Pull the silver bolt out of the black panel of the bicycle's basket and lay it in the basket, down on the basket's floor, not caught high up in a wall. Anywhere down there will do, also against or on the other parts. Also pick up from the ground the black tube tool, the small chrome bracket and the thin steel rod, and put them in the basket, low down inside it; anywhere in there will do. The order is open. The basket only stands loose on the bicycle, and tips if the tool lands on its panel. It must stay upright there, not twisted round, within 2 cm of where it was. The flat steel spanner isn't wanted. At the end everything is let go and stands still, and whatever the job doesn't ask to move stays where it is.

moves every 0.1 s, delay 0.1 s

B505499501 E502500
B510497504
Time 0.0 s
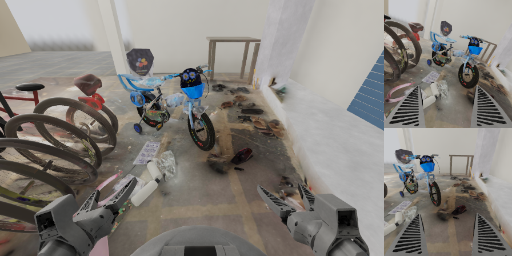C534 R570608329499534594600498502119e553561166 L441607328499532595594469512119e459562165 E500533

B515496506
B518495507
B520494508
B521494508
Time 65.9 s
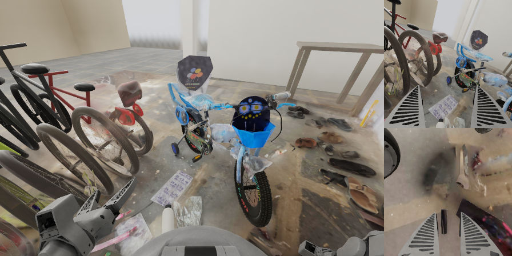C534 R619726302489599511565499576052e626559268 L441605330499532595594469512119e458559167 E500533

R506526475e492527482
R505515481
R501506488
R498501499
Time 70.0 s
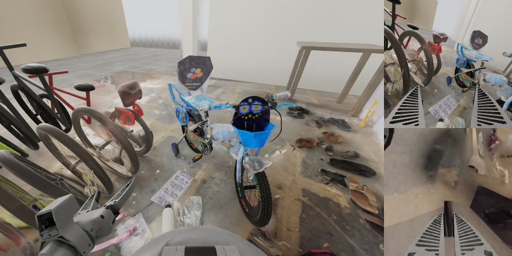C534 R621742292486598512566500575020e620575261 L441605330499532595594469512119e458559167 E500533

R497459524498502496500
R493453531496503494500
R490448539495503493500
R490446540495503493500e508469509
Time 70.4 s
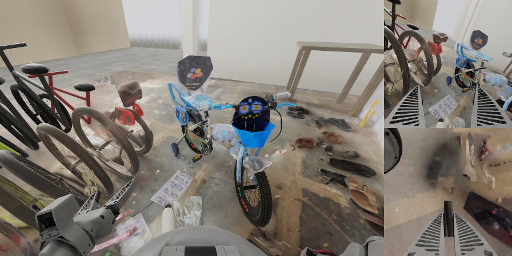C534 R619727296491599506568502574020e627560266 L441605330499532595594469512119e458559167 E500533

R490445540496503493500e506475507
R492446533495503494500
R491446533496502495500
R490445536497502495500
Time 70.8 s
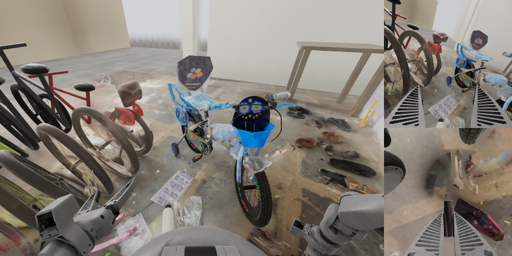C534 R614704310501600497571501571021e629548272 L441605330499532595594469512119e458559167 E500533

R489445534497502496500
R490446534497501496500
R490446533497501496500
R490446533498502497500
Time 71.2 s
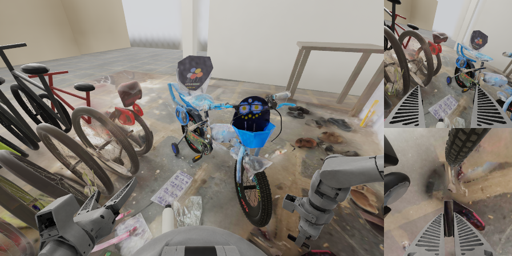C534 R611686320506599492573501569021e628542278 L441605330499532595594469512119e458559167 E500533

R491446532e494485517
R492446531500502498500
R494447528500502499500
R494446529501502500500
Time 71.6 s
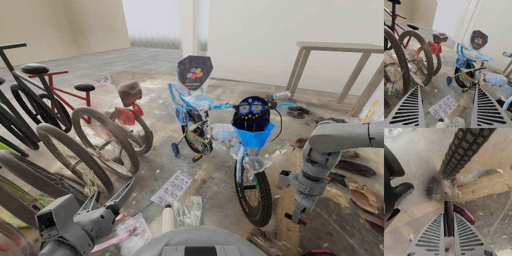C534 R606663333509599489575501566021e625534286 L441605330499532595594469512119e458559167 E500533

R495445532503502501500
R495445532504503501500
R496444532505503502500
R495444531505503503500e498469502
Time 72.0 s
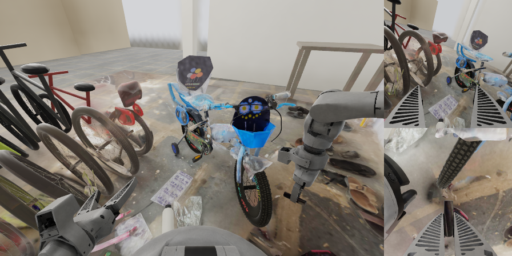C534 R603642344507599492577500564021e624525289 L441605330499532595594469512119e458559167 E500533

R497444532507503503500e498468500
R494441535508502504500
R493442534508502505500
R497444532507503504500
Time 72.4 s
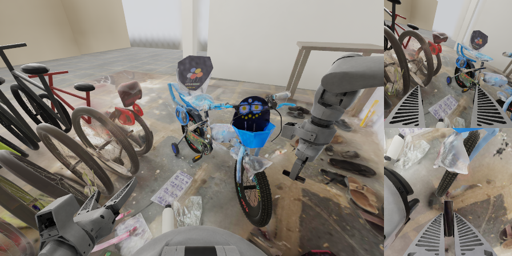C534 R601621355501600499579500561021e623515289 L441605330499532595594469512119e458559167 E500533

R498444530507503504500
R498443531507503504500
R497443531507503504500e492469500
R497443530507503504500e490467500
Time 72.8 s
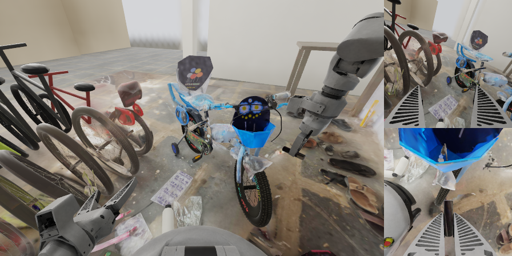C534 R599600366495600507581500558021e622506288 L441605330499532595594469512119e458559167 E500533

R494440533508502504500
R494441532508503504500
R493445533508503504500
R489447534507503504500
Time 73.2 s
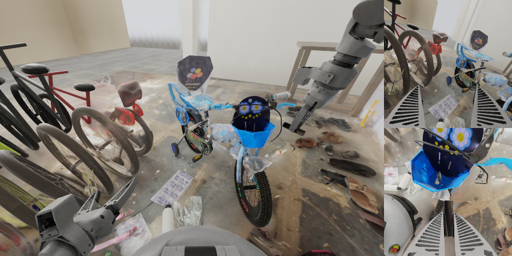C534 R597578377489598516584501554021e617496290 L441605330499532595594469512119e458559167 E500533

R481470529505503504500
R473491525503503503500
R477505515500503503500e485495513
R478514510499503502500e486496511
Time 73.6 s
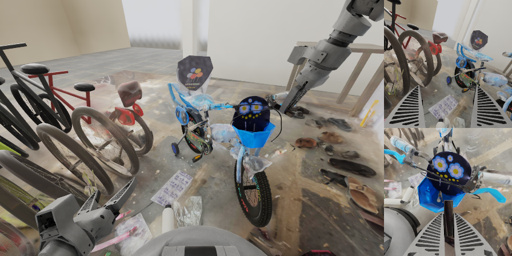C534 R589569388484596523586503551021e611493295 L441605330499532595594469512119e458559167 E500533

R475514513500502501500
R476517510
R479523507498502501500
R477526507498503501500
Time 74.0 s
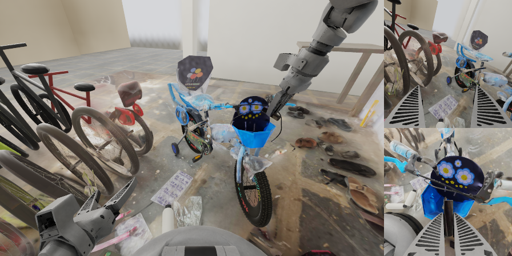C534 R579574392482596523587505548021e607493300 L441605330499532595594469512119e458559167 E500533

R482524505e490502509
R489528504e494502505
R493527511
R495521506
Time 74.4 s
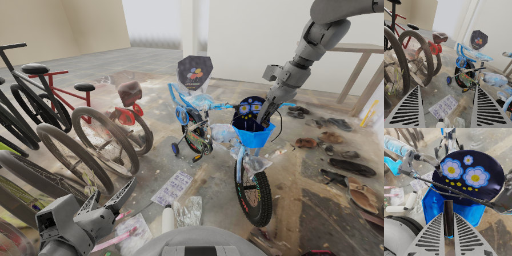C534 R573585395482596522589506546020e604496303 L441605330499532595594469512119e458559167 E500533

R498525502
R499528502
R499522501
R499519500
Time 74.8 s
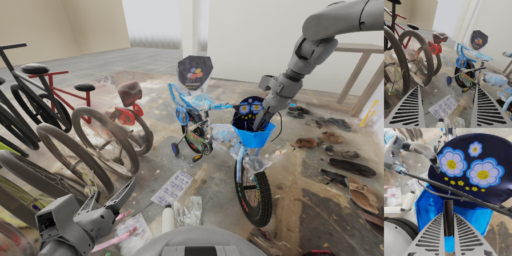C534 R572594396483596522588506546020e604500305 L441605330499532595594469512119e458559167 E500533

R500519501e502503499
R500519500e502503500
R498513502
R498511502
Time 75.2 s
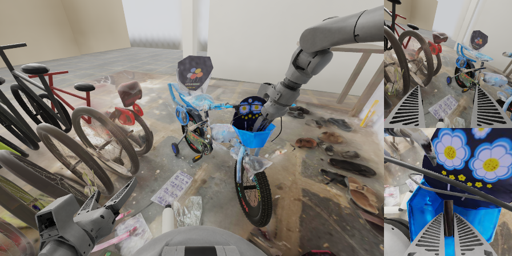C534 R573601396483596521589506546020e605502305 L441605330499532595594469512119e458559167 E500533

R499510501
R500508501
R500507501
R499506500
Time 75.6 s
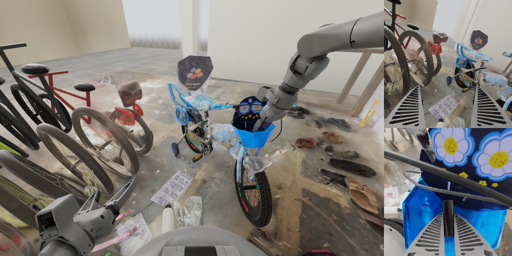C534 R573605396483596521588506546020e605504305 L441605330499532595594469512119e458559167 E500533

R499506500
R499506500
R500506501
R500504501
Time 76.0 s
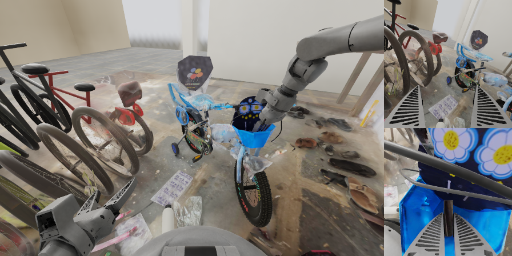C534 R572607396483596521588506546020e605505306 L441605330499532595594469512119e458559167 E500533

hold
R500500501500500501514
R500500501500500501513
R501500501500500500508
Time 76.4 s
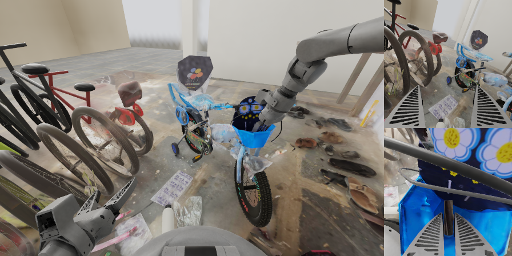C534 R572607396482596521588507546028e605505306 L441605330499532595594469512119e458559167 E500533

hold
hold
hold
hold
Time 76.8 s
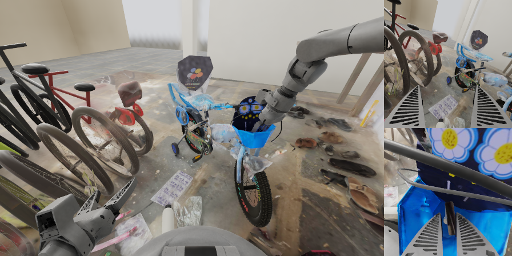C534 R572607397482596521588507546032e605505306 L441605330499532595594469512119e458559167 E500533

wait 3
R500490499
R500480498
R500469499
R500465499
R500462499
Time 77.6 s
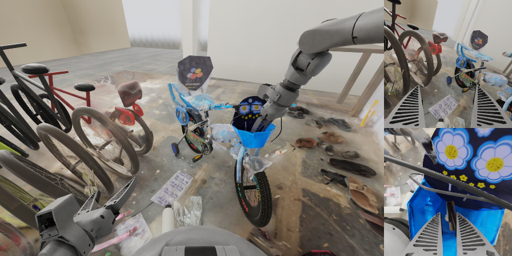C534 R572600396482596521588507546032e605502305 L441605330499532595594469512119e458559167 E500533

R499462499
R500460496
R502458492
R507460484501501500512
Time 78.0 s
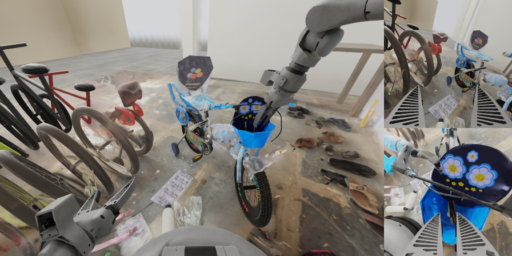C534 R572586394482596521588507547032e604495303 L441605330499532595594469512119e458559167 E500533

R511464476501501500512
R513467472501500501517e514474471
R513469472500500501512e512473469
R506469480502499501513
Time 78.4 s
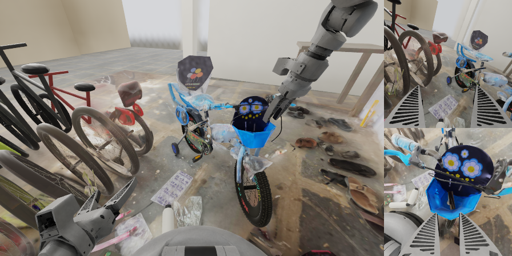C534 R578576386483596520589506546048e608488296 L441605330499532595594469512119e458559167 E500533

R505474483502500501508
R505486489
R503494496e499493494
R501499498e497494498
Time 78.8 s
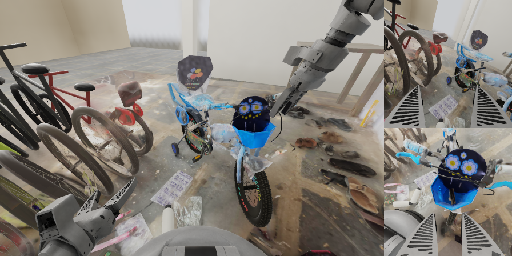C534 R580567379481596522589507546060e611483288 L441605330499532595594469512119e458559167 E500533

R495496501
R495497500
R496499500
R497499500
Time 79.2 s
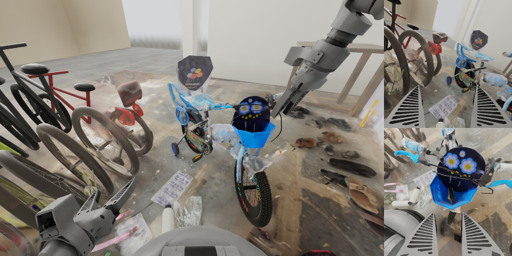C534 R581567379482596522589507546060e610481287 L441605330499532595594469512119e458559167 E500533

R498499500
hold
hold
hold
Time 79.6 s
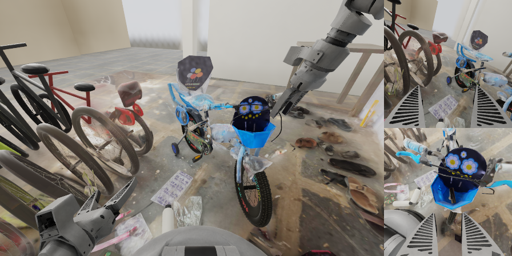C534 R580567379481596522589507546060e610481287 L441605330499532595594469512119e458559167 E500533

hold
hold
hold
hold
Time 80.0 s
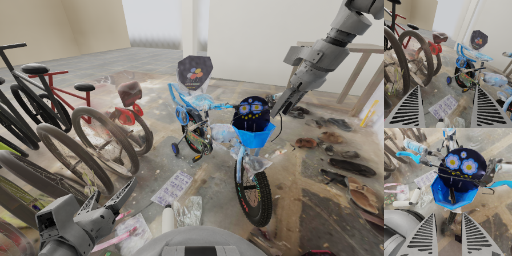C534 R580566379481596522589507546060e610481287 L441605330499532595594469512119e458559167 E500533

hold
hold
hold
hold
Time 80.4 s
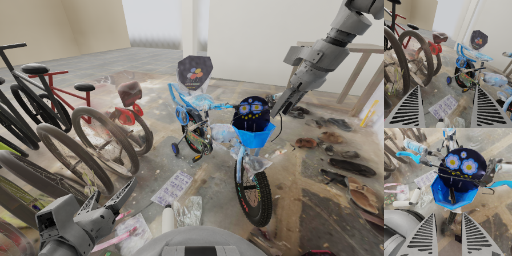C534 R580566379481596522589507546060e610481287 L441605330499532595594469512119e458559167 E500533

hold
hold
hold
hold
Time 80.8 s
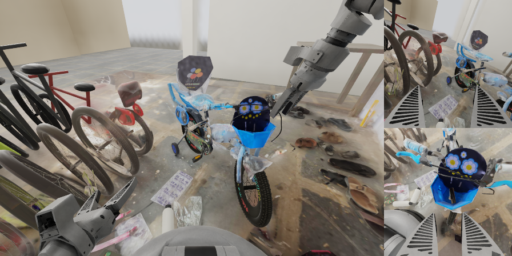C534 R580566379481596522589507546060e610481287 L441605330499532595594469512119e458559167 E500533

done
